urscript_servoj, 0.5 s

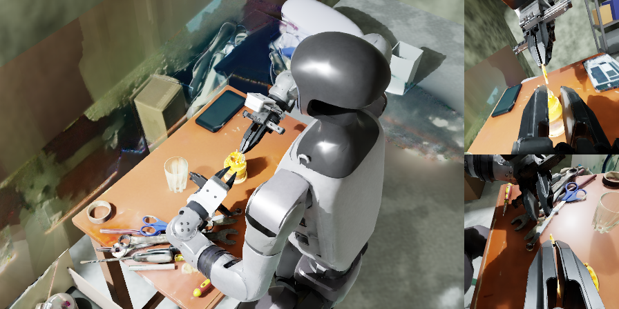R joints -46 -77 69 -14 59 -8 39, 211 -58 125, 4 89 -45, 99 -8 -7, 3. L joints -11 18 -9 15 -15 -41 -78, 202 4 110, 4 -100 4, -90 -6 -43, 12. Camera -278 606 1049, 41 -52 -75, -79 -61 -1
servoj([-0.8109, -1.3465, 1.2006, -0.2446, 1.0253, -0.1400, 0.6792]) # right
rq_move(247) # right
servoj([-0.1862, 0.3140, -0.1575, 0.2579, -0.2615, -0.7188, -1.3614]) # left
rq_move(219) # left

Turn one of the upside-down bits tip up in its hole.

servoj([-0.6551, -1.2022, 1.1858, -0.0079, 1.0413, -0.4992, 0.8299]) # right
rq_move(255) # right
servoj([-0.2608, 0.3882, -0.2613, 0.3783, -0.4125, -0.9294, -1.3967]) # left
